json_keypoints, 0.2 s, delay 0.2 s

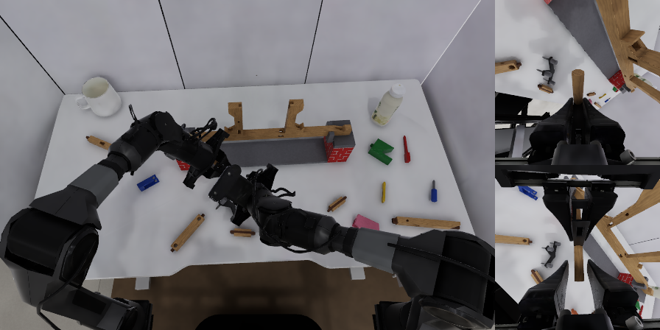R 274 41 164, 61 25 -75, 72 -56 40, 31. L 313 90 165, 2 -55 -83, 73 -56 39, 16. Camera -5 23 834, 44 2 -90, 1 -100 -2
{"right": {"points": [200.8, 11.3, 254.1, 255.8, 55.0, 153.6, 292.3, 26.6, 174.0]}, "left": {"points": [310.6, 156.2, 264.7, 326.1, 79.7, 171.8, 300.0, 99.9, 157.7]}}

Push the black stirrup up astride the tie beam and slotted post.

{"right": {"points": [202.8, 11.0, 252.0, 259.6, 52.9, 152.3, 292.8, 26.9, 170.8]}, "left": {"points": [310.6, 156.2, 264.6, 320.2, 84.2, 168.6, 305.7, 95.5, 160.8]}}
